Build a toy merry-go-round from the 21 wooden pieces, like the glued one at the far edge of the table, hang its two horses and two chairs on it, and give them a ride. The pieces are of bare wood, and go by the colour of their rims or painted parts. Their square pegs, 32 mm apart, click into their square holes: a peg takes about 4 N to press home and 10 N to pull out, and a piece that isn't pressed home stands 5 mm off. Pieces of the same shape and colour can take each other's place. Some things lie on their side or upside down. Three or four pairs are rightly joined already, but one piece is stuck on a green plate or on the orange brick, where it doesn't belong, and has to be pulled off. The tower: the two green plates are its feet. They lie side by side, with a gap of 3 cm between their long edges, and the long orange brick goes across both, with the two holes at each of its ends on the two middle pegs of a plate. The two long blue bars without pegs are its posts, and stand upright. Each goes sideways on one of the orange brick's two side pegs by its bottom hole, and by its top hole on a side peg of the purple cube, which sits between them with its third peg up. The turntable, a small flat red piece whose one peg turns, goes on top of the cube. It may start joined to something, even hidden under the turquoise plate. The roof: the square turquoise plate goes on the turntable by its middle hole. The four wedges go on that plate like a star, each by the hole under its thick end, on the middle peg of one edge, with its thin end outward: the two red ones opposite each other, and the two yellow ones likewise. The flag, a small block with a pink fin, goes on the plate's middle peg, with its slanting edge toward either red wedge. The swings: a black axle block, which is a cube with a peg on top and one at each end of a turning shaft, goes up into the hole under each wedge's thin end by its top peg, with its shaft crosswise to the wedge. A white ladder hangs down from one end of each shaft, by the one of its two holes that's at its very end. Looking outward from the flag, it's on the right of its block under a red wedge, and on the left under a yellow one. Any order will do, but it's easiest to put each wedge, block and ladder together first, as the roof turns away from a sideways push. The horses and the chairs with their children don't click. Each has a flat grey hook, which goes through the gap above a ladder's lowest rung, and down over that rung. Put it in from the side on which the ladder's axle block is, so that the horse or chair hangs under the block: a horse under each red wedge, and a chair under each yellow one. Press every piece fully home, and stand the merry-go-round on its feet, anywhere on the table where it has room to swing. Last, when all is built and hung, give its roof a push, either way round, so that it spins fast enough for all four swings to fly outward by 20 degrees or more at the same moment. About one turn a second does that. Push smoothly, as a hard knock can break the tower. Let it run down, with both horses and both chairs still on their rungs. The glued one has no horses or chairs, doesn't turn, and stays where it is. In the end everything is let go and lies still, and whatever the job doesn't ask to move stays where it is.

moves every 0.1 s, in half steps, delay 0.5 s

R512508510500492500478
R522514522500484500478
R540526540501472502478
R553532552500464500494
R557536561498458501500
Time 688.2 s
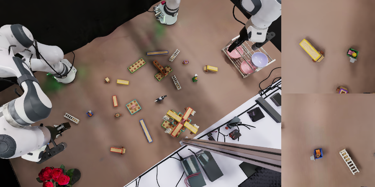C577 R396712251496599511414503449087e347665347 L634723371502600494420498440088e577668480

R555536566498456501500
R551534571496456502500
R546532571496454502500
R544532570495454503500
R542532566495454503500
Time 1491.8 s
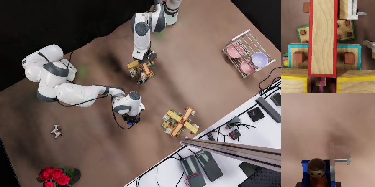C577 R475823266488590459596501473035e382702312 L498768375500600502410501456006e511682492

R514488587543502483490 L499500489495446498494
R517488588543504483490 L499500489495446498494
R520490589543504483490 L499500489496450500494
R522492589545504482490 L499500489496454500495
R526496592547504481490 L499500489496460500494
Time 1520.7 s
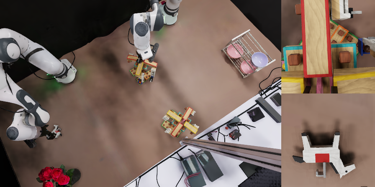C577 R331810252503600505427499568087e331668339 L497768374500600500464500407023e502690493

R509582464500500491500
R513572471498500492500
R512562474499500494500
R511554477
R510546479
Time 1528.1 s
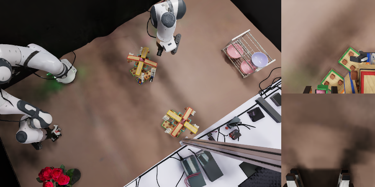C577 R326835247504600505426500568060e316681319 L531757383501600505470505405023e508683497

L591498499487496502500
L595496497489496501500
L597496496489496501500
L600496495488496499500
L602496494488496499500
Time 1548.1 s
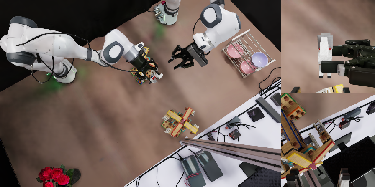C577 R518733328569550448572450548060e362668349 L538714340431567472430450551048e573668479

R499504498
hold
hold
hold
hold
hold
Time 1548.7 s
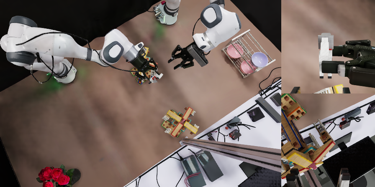C577 R518733328569550448572450548060e362668350 L538714340431567472430450551048e573668479

hold
L493498490
L487498479
L475498463
L465498448
L460506442504500503500
L457510436504500504500
L460520442505500506500
L463526449507498505500
L476522461506498504500
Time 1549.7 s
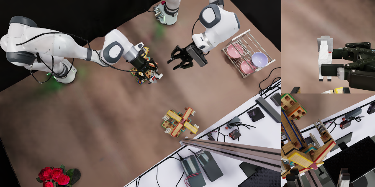C577 R518734327569550448573450548060e362668350 L537714339432567471430451552048e573669478

L480522470505498502500
L485520474
L487520478
L490516480
L490518480505498497500
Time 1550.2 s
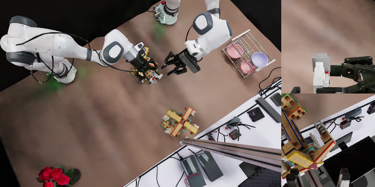C577 R518734327569550448573450548060e362668350 L528716331431567471430451552048e576672471

L490518480505498497500
L490520480506498499500
L490518480
L493518481
L496518482
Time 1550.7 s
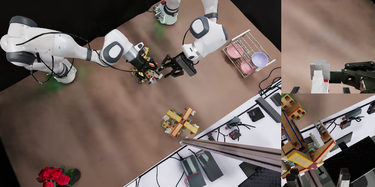C577 R518734327569550448573450548060e362668350 L525719329430566471431450552048e577674469

L496516482
L498514483
L499512485
L500510487
L502510486
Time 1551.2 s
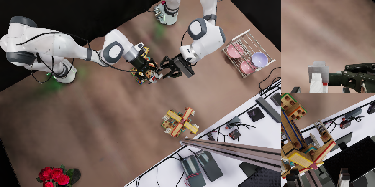C577 R518734327569550448573450548060e362668350 L523721329430566472431449552048e578674468

L500506487
L498502487
L500500491
hold
hold
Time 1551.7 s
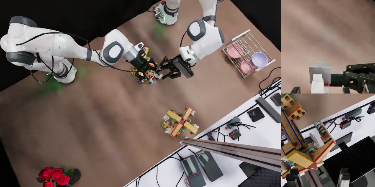C577 R518734327569550448573450548060e362668350 L522722328430566472431449552048e578675467

L500496504
L499498507
L499498507
L499500507
L500500509
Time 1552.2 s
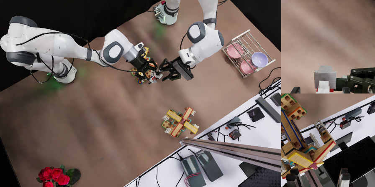C577 R518734327569550448573450548060e362668350 L522723326431567472431448550048e579676464

L502500508
L502500508
L502500508
L501500506
L501500506
L503502505
L502502504
L504504503
L504504503
L504504503
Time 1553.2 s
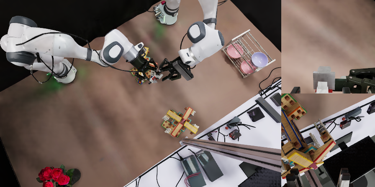C577 R518734327569550448573450548060e362668350 L522722326431567472431449550048e579676464

hold
hold
hold
hold
hold
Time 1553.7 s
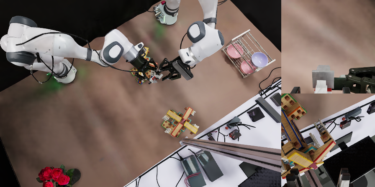C577 R518734327569550448573450548060e362668350 L522722326431567473430449550048e579676465

L499498498498500501460
L499498498498500501460
L499498498498500501460
L499498498498500501471
L499498498498500501487
L499498498498500501488
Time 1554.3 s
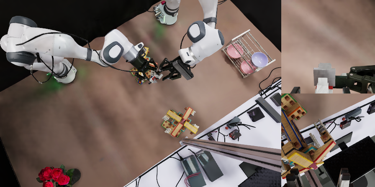C577 R518734327569550448573450548060e362668350 L523723327431567473430449550048e578676465

L499498498498500501488
hold
hold
hold
hold
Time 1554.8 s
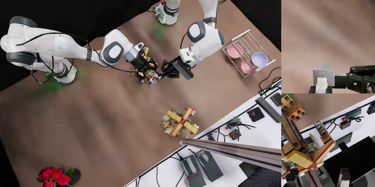C577 R518734327569551448573450548060e362668350 L523723327431567473430449550012e578676465

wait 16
R498500501502500499517
R498500501502500499517
R498500501502500499517
R498500501500500500514
R498500496 L499504503
R497502495 L502506504
R497502495 L502506504
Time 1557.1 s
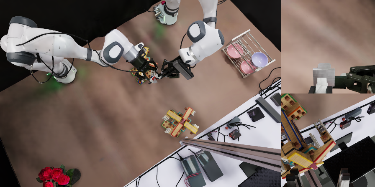C577 R518734327569551448573450548060e362668349 L523723327431567472430449551013e578676465

R497502495 L502506504
R497502495 L502504504
R497502495 L501504502
R497502495
R497502495
R497500495
R488494504
R479488513
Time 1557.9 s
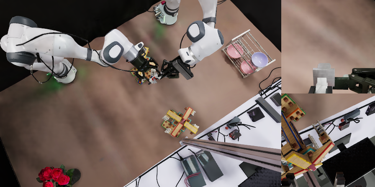C577 R518734328569551449572450548077e362668350 L522722326431567471430450551013e578676465

R467478523
R454466530
R444456530491500500500
R436452528486504498500
R432450525483506497500
R430448521482506496500
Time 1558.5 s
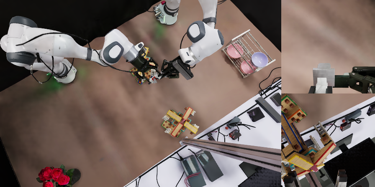C577 R518734329569552449573449546077e362668351 L522723327431567472430449551013e578676465

R436450521482504496500
R444452517487502496500
R455462513489502496500 L500512500496504500490
R462468508492500497500 L500528500489506501490
R470480508499506494463 L499552503481512503490
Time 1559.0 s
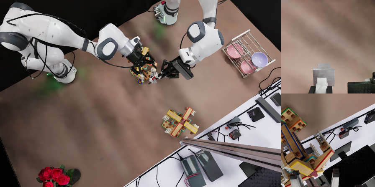C577 R512730336569555453573448545077e356665368 L522723327431567472430449551013e578676465

R476488510506510490463 L500572504473516504490
R479496513517518485463 L501586506470516506490
R479500517526526480480 L502590508468516507490
R479502521531532478500 L501590511466518508490
R479504524533534477500 L501588511465518506490
